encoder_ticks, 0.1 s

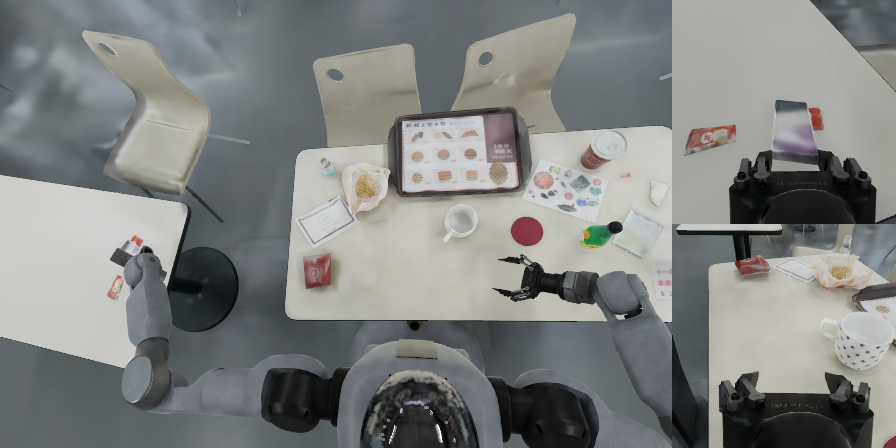R joints -108 29 47 115 24 -5 -60, 275 -222 115, 20 76 -62, 97 -26 0, 79. L joints 103 -14 -45 -59 -110 21 -31, 312 924 66, 24 62 -75, 89 -44 -9, 53. Camera 145 8 1314, 22 18 -96, 4 -98 -18
821,2377,2582,3354,2318,1994,1370,79,3216,1884,1538,1378,799,2291,1698,53

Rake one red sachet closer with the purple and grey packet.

821,2377,2582,3354,2318,1994,1370,80,3315,1865,1442,1306,797,2281,1663,36
